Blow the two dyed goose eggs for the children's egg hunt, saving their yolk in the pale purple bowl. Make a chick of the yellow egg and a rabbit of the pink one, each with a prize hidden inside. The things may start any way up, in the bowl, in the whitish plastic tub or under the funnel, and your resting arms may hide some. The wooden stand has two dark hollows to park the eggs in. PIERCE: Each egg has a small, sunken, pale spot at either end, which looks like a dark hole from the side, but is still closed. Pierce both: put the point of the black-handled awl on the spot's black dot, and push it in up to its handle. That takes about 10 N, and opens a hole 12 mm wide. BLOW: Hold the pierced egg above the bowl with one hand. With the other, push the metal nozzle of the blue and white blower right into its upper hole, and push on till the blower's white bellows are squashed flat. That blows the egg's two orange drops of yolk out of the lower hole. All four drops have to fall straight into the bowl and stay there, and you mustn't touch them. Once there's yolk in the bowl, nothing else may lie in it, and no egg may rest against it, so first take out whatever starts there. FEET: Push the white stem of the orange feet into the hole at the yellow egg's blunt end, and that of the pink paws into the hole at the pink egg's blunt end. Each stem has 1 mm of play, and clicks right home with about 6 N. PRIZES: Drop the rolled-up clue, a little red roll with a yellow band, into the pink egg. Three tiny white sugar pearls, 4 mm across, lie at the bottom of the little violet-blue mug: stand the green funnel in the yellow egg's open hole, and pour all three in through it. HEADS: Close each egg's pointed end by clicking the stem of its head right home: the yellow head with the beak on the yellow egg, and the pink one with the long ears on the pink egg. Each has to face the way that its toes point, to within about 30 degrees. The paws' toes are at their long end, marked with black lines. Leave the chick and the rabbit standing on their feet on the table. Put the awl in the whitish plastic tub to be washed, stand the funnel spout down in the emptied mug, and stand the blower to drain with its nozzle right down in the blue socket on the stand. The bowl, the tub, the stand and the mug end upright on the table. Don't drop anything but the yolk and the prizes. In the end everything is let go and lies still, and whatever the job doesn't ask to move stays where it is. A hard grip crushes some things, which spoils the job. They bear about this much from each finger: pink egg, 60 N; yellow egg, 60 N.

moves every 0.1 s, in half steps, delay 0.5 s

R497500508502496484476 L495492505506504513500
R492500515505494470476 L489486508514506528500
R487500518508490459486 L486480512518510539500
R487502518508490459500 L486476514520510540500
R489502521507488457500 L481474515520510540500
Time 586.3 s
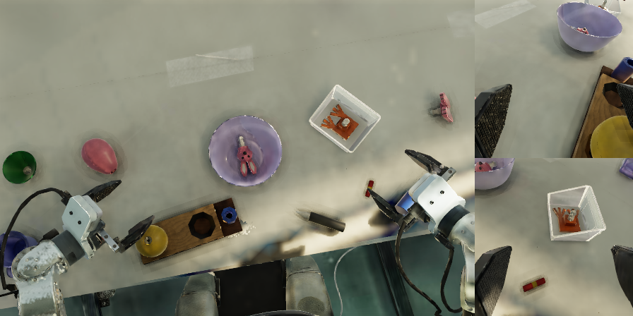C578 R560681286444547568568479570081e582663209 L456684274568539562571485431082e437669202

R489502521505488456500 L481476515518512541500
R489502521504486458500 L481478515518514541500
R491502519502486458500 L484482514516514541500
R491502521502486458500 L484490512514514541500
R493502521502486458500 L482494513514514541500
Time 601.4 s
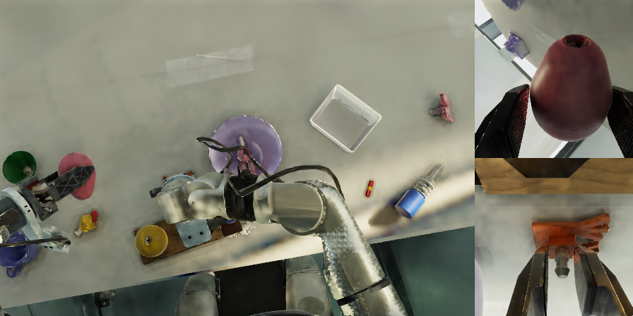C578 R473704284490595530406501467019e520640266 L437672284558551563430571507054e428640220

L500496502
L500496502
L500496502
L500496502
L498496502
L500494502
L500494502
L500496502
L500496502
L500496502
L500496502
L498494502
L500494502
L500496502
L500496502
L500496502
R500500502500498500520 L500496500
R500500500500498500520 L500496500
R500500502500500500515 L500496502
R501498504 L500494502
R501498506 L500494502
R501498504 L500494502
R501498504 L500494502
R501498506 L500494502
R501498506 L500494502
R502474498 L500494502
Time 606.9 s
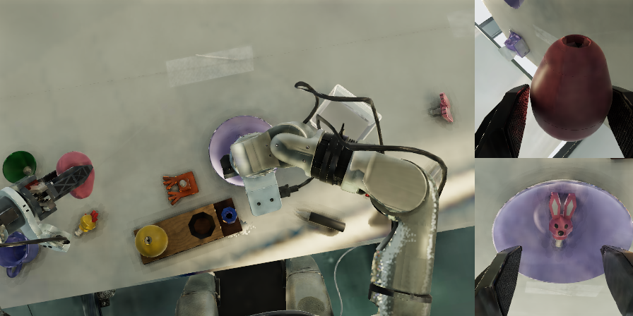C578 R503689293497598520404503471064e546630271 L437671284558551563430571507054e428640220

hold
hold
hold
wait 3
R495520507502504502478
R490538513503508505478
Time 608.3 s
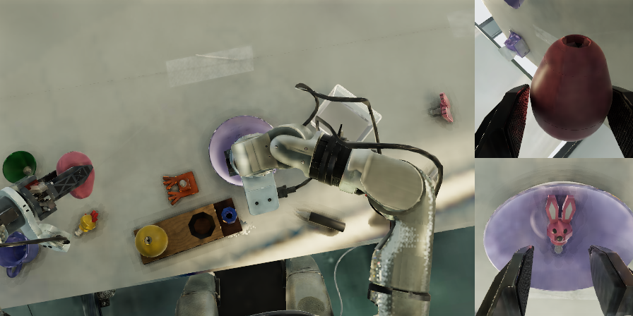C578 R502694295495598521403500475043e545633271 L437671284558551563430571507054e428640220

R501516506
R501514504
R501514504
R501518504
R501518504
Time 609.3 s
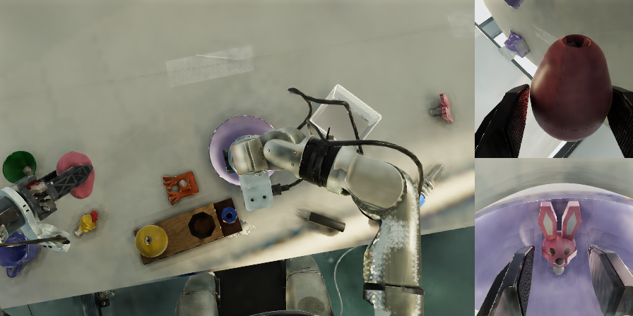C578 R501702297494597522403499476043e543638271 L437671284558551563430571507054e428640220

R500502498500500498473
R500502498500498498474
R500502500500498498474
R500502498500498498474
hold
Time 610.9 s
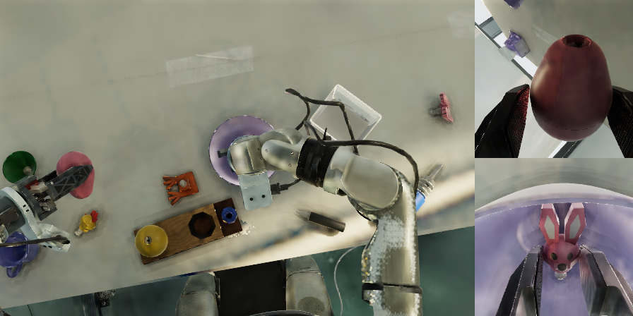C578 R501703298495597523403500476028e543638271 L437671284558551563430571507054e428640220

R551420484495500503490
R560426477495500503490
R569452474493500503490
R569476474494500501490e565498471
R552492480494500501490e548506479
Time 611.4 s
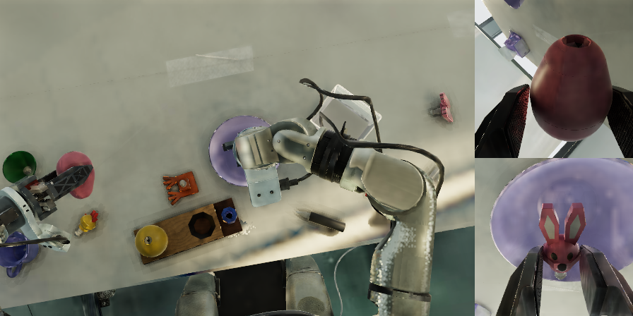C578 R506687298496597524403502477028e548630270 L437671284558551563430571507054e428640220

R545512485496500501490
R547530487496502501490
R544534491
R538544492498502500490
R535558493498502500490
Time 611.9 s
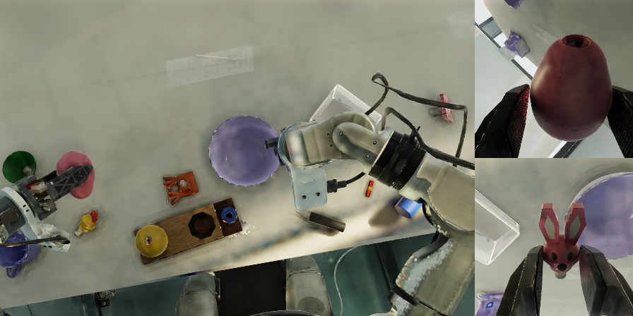C578 R523679294498598520402502480028e562625265 L437671284558551563430571507054e428640220

R533558495498504500490
R531556499
R528560500498504500490
R522554501
R512542504
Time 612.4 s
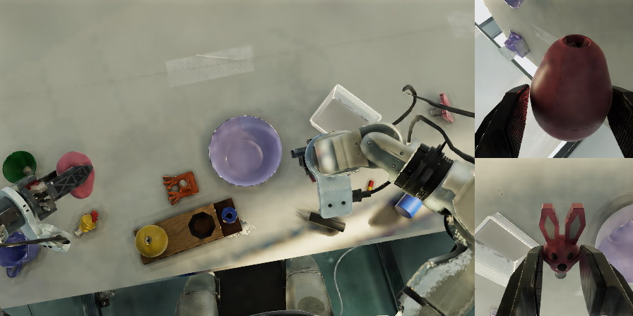C578 R532688291498599516402501481028e568629262 L437671284558551563430571507054e428640220

R506532503
R504530503
R501518504
R501508504
R502502502502502500522e505510497
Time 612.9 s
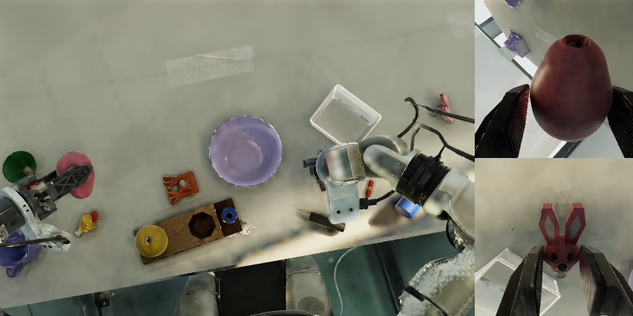C578 R537700290499599514401501483028e570634261 L437671284558551563430571507054e428640220

R502500500500502500522
R500496502502500500518
R499494504
R499498504
hold
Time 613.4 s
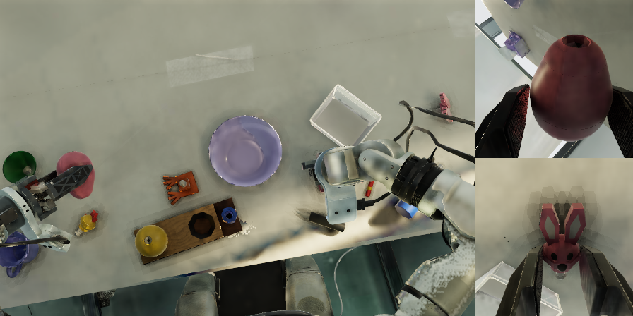C578 R537704290498599514401501483031e570636261 L437671284558551563430571507054e428640220

hold
hold
hold
R501474496
R501450492
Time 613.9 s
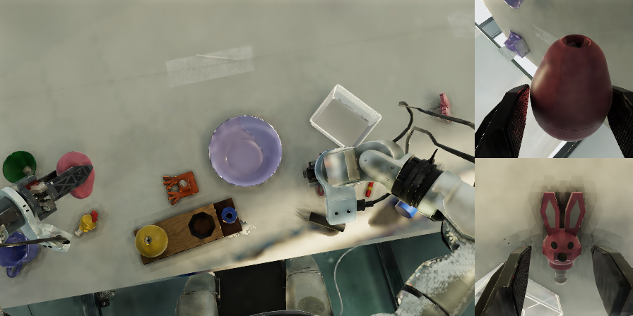C578 R537704290499599515401501483048e571637261 L437671284558551563430571507054e428640220

R499440482497498508500
R498446475496494512500
R501462464497488518506
R500476460497486522506
R499486464497486520500
R499494469497486518500
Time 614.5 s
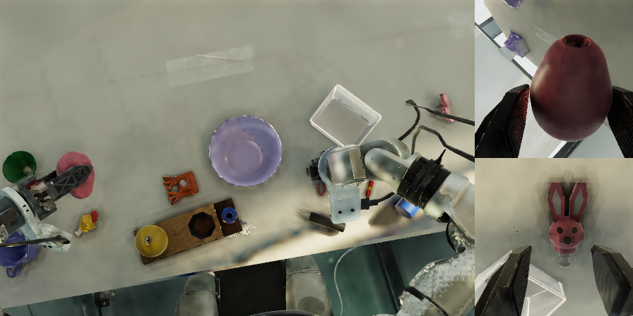C578 R538698290498599517401501484048e573634259 L437671284558551563430571507054e428640220

R500498474500488516500
R501500478500490512500
R501500480498492510500
R501500482498492510500
R503500480498492512500
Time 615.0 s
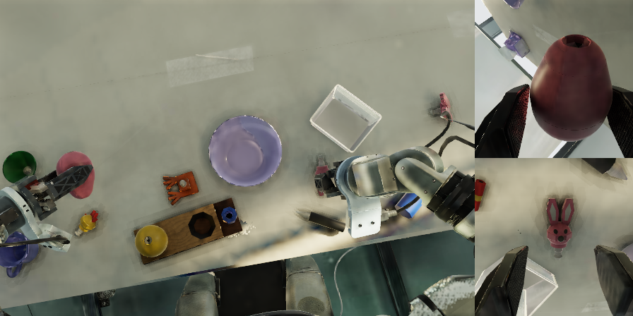C578 R539692283484598514404488476054e578630252 L437671284558551563430571507054e428640220

R505500483498494510500
R502500488488534510500
R501500492476572512500
R497502491467602517500
R499502494463608517500
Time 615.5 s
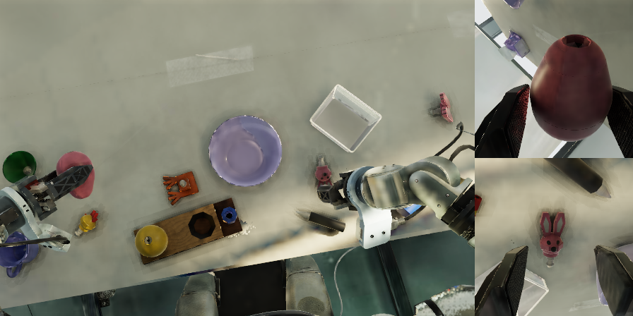C578 R540692279475596512407479471054e581629248 L437671284558551563430571507054e428640220

R497504493463610517500
R499504492463610517500
R503506490463612517500
R505504491461612514500
R505506491461610514500
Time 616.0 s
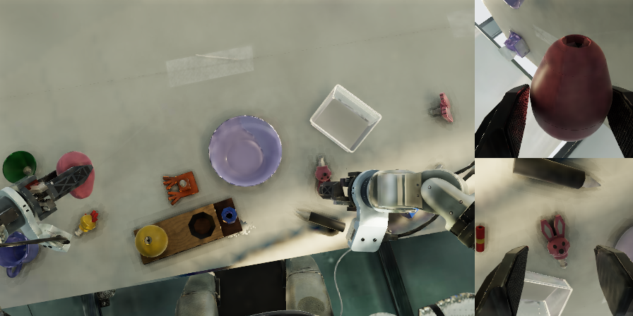C578 R540691279473595513406471520054e582628244 L437671284558551563430571507054e428640221

R503504494463610515500e498516510
R503504494463610515500e498520516
R503498496466608513500
R500490500468608513500
R505498495464608513500
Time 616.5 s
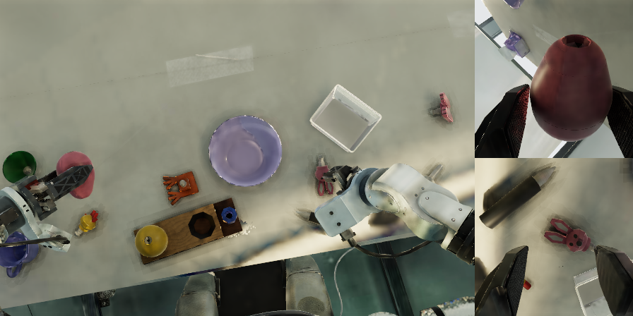C578 R540691279472595512458476587054e583629244 L437671284558551563430571507054e428640221

R503500490474570508500
R502500490485532504500
R501500492494508501500
hold
hold
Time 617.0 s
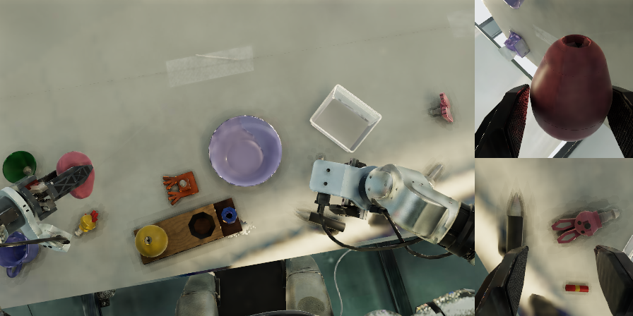C578 R540692279471595512538499593054e582631247 L437671284558551563430571507054e428640221

R505502483498496510500
R509504467497490520500
R504502476500488516500
R497500479502486516500
R500502476500486516500
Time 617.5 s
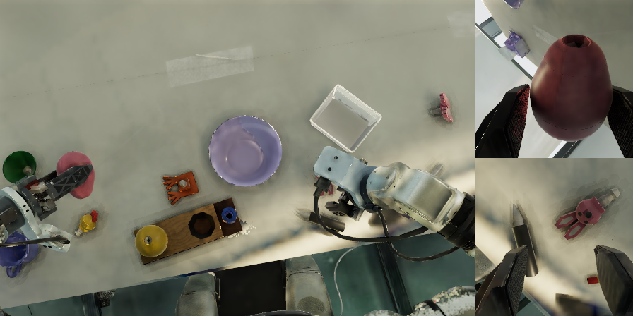C578 R540692278471595511550505587054e582631247 L437671284558551563430571507054e428640221

R507504471498488516500
R499502482498490510500
R500502484499492508500
R503504482499492508500
R505506479498492510500
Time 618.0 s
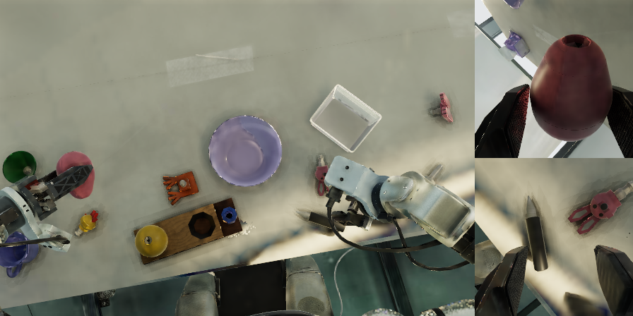C578 R542692273460591507545513589054e584629241 L437671284558551563430571507054e428640221

R505504479498492510500
R505504479497492510500
R504504484497494508500
R505504491
R505504495
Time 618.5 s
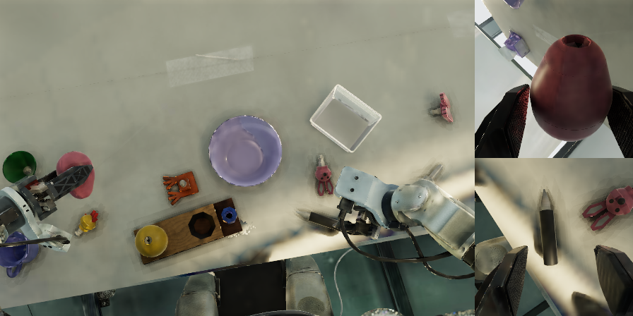C578 R542692269452588505538516591054e585626236 L437671284558551563430571507054e428640221

R505504495
R507504495
R505504495
R505504495
R505504495
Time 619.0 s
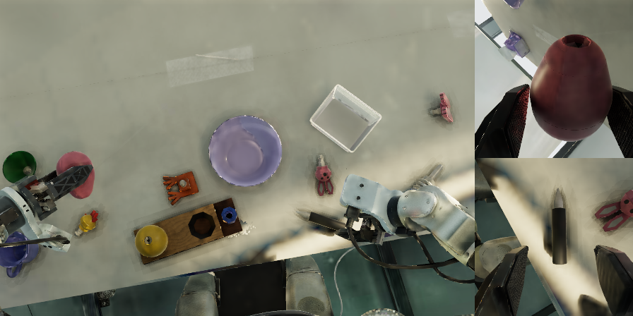C578 R542692267447585502533518593054e585625235 L437671284558551563430571507054e428640221

R505504495
R505504495
R505504495
R505502495
R503502496
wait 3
R490516500510498498485
R482532499521496495485
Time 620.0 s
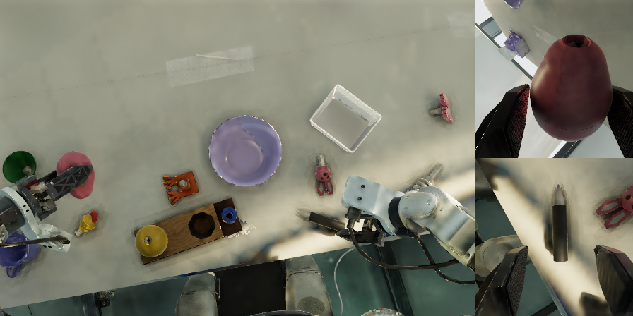C578 R543693267448585502534519592054e585625235 L437671284558551563430571507054e428640221

R474538498519496497492
R474536500514496498500
R484522502506498499500
R490520502
R490520502
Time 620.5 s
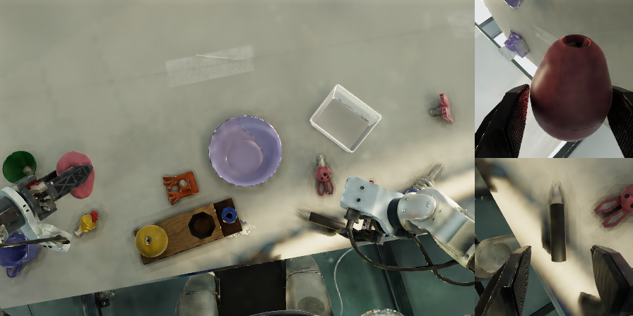C578 R542695267449586506534514593040e585626235 L437671284558551563430571507054e428640221

R490522502
R498514502
R496512501
R494512501
R492516501
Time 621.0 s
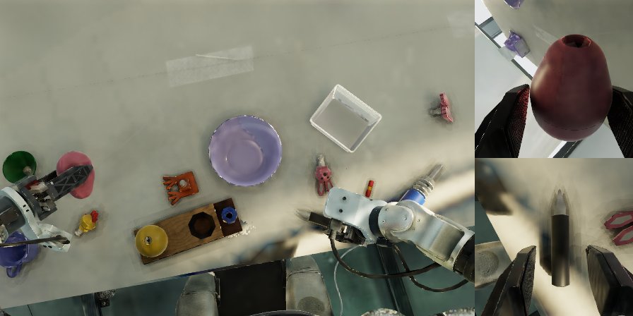C578 R537701267449585509531509595040e585630238 L437671284558551563430571507054e428640221

R494516501
R494514501
R498508500
R500504500
R500504498500500500461
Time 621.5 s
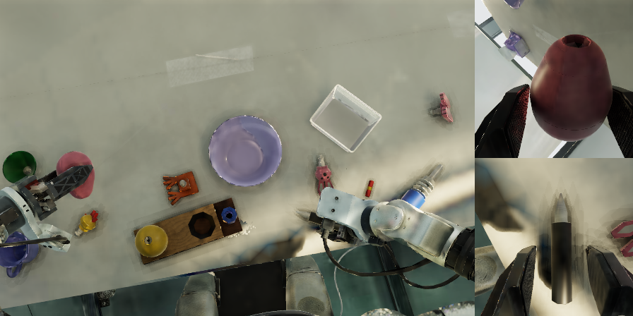C578 R536704267449586509532508594040e585634240 L437671284558551563430571507054e428640221

R500504498500500498461
R499502494498498500476
R499502494498498500484
R499502494498498500484
R499502496498498500484
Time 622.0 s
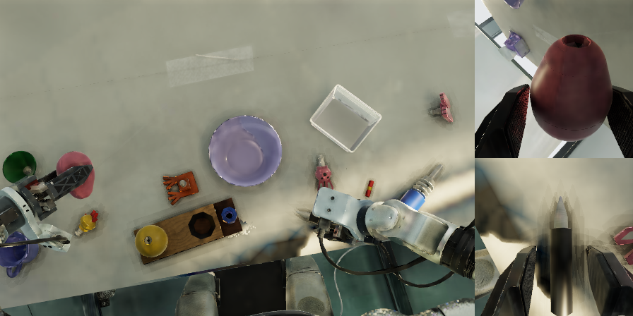C578 R535705268450586511533507594025e585635241 L437671284558551563430571507054e428640221

R499502494
R499502494
R499502496
R499502496
R499502494
R499502494
R499502496
R499502496
R499502496
R499502496
R499502496
R499502496
R496478497500498500490 L530492503513508508490
R492452501502496500490 L558484507524516516490
R474432510508490501490 L579470512536522518490
R459426520514486504490 L582456523540522516490
R465444517512488502490 L558464517530514513490
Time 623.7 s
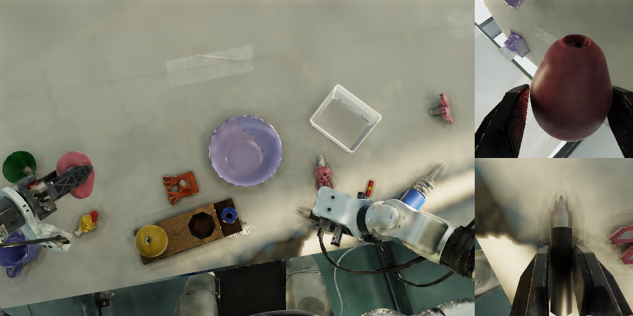C578 R535706268450586511532507594017e585635241 L437671284558551563430571507054e428640219

R465448519514486502490 L552466514528512512490
R458444526516482500490 L551474510526512514490
R451440529518480503490 L555474510528514514490
R451440529518480501490 L555474512528512514490
R453440531520480501490 L553478510526512516490
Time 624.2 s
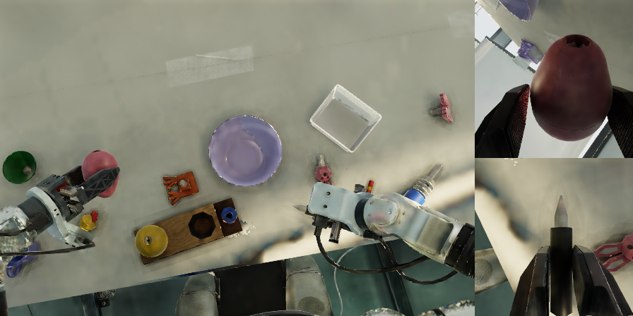C578 R531694270450586512525501597017e584631242 L450669286560547565424559527054e427641215

R450438533522482501490 L551480510526512518490
R454438537522482499490 L551480510528512518490
R452436539522482499490 L553482510528510518490
R453436541524482500490 L551486510526510518490
R455434542524484502490 L531490507519506511490
